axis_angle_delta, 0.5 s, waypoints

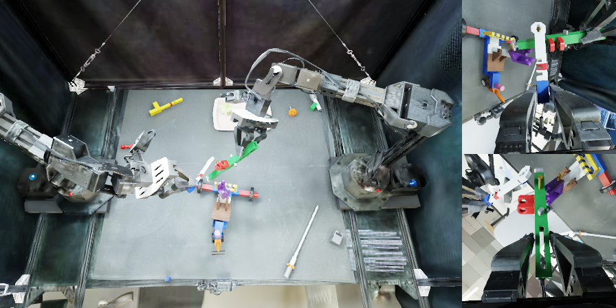R -8 -52 295, -63 37 -69, 32 -68 -66, 18. L -90 79 292, 18 -76 -63, 11 -62 78, 16. Camera -319 -5 974, 41 -2 -91, -2 -100 2

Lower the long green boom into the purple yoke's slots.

right position: -2.4 2.0 -1.0; rotation: 0.39 0.52 0.76 6.6; gripper: 0.0
left position: 0.0 0.0 0.0; rotation: 0.73 0.02 0.69 0.1; gripper: 0.0
